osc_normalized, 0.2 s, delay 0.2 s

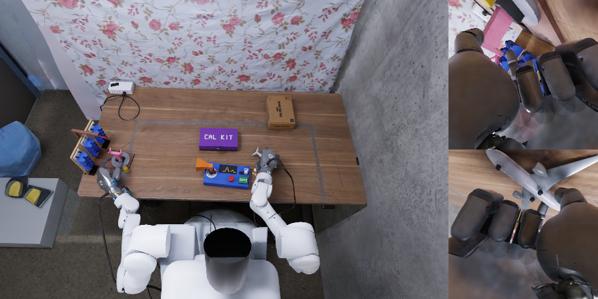R 535 -216 24, 36 -5 -93, -72 62 -31, 14, tips -53 -152 226, -54 -174 228, -21 -142 134, -1 -145 130, 17 -145 120. L 472 540 77, 85 -13 -50, 14 99 0, 41, tips -80 142 216, -79 194 217, -35 150 115, -16 152 116, 7 158 114. Camera -142 16 1306, 49 -2 -87, 0 -100 2

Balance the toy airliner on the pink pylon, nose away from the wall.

[0.001, 0.001, 0.067, 0.000, 0.000, 0.000, 1.00, 0.000, 0.000, 0.000, 0.000, 0.000, 0.000, 0.000, 0.000, 0.000, 0.000, 0.000, 0.000, 0.000, 0.000, 0.000, 0.004, -0.007, -0.006, -0.002, 0.004, -0.003, 0.07, 0.000, 0.000, 0.000, 0.000, 0.000, 0.000, 0.000, 0.000, 0.000, 0.000, 0.000, 0.000, 0.000, 0.000, 0.000]
